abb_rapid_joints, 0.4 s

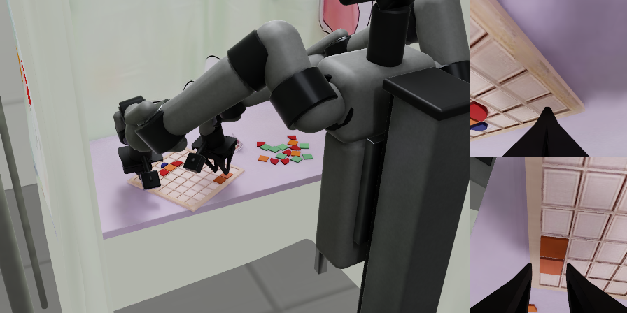R joints -54 -7 -82 -65 -29 40 -78, 436 89 38, 1 -21 -98, 86 49 -10, 31. L joints -36 37 -37 -71 -115 -53 -12, 539 274 18, 36 -3 -93, 9 100 0, 0. Camera -724 656 867, 76 -40 -52, -46 -89 0
T_ROB_R: MoveAbsJ [-54.1,-7.5,-81.9,-65.2,-29.3,40.2,-78.3], vmax, fine, tool0;
T_ROB_R: g_MoveTo 30.9;
T_ROB_L: MoveAbsJ [-36.2,37.2,-37.2,-71.0,-114.5,-52.6,-12.3], vmax, fine, tool0;
T_ROB_L: g_MoveTo 0.0;

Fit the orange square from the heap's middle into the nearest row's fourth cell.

T_ROB_R: MoveAbsJ [-57.9,9.2,-81.6,-77.1,-25.6,30.2,-73.5], vmax, fine, tool0;
T_ROB_R: g_MoveTo 30.5;
T_ROB_L: MoveAbsJ [-36.3,36.9,-37.2,-70.3,-114.9,-53.0,-12.0], vmax, fine, tool0;
